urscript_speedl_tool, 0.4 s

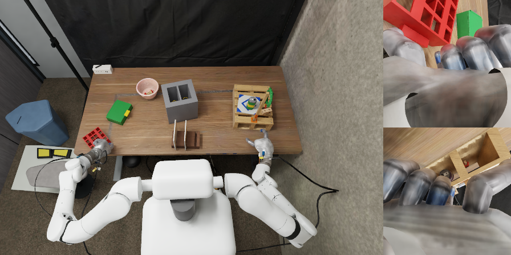R 368 1261 592, -47 53 70, -86 -12 -49, 95, tips -57 -118 216, -67 -232 217, -19 -163 137, 1 -167 131, 22 -172 125. L -564 1295 543, -51 64 57, 74 -1 67, 69, tips -50 125 216, -52 213 218, -11 152 136, 10 155 132, 31 158 127. Camera 1350, -1 89 46, 100 1 0

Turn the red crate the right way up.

speedl(in_tool([0.000, 0.000, 0.000, 0.00, 0.00, 0.00]), a=5) # right
rq_move(0) # right
set_thumb([0.000, 0.000, 0.000]) # right
set_index([0.000, 0.000, 0.000]) # right
set_middle([0.000, 0.000, 0.000]) # right
set_ring([0.000, 0.000, 0.000]) # right
set_little([0.000, 0.000, 0.000]) # right
speedl(in_tool([-0.001, 0.002, 0.002, 0.00, 0.00, 0.00]), a=5) # left
rq_move(67) # left
set_thumb([0.000, 0.000, 0.000]) # left
set_index([0.000, 0.000, 0.000]) # left
set_middle([0.000, 0.000, 0.000]) # left
set_ring([0.000, 0.000, 0.000]) # left
set_little([0.000, 0.000, 0.000]) # left
